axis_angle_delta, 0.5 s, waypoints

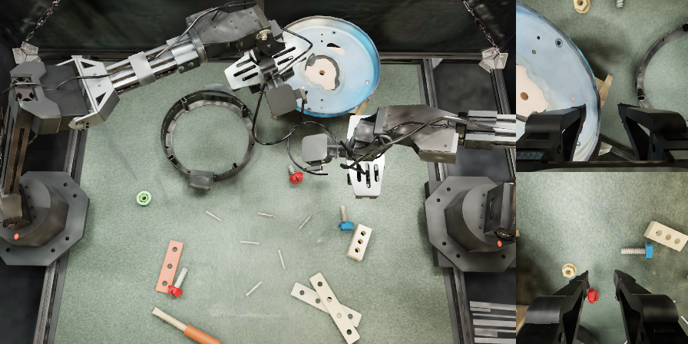R 78 -198 124, 1 -1 -100, -100 0 -1, 27. L 262 -30 149, 7 -16 -98, -38 91 -18, 35. Camera -181 -7 887, 32 0 -95, 2 -100 0

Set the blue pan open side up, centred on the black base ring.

right position: 0.0 0.0 0.0; gripper: 2.6
left position: 0.0 0.0 -2.4; rotation: 0.85 0.53 -0.04 1.2; gripper: 3.5
